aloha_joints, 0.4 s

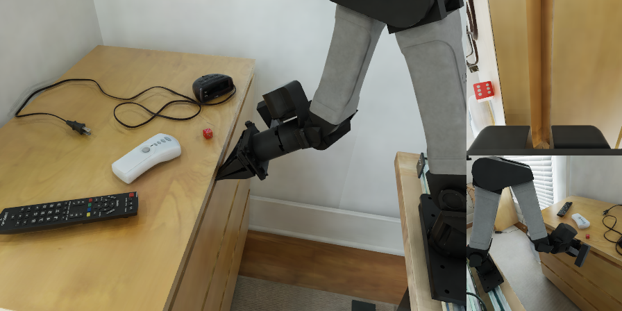R joints -30 121 37 46 -28 70, 397 -96 -36, 84 5 -54, -54 -4 -84, 0. Camera 224 441 476, 20 -75 -63, -97 -25 0
[-0.526, 2.106, 0.637, 0.810, -0.489, 1.222, 0.00]

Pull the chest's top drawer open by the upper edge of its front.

[-0.541, 2.136, 0.611, 0.809, -0.478, 1.196, 0.00]
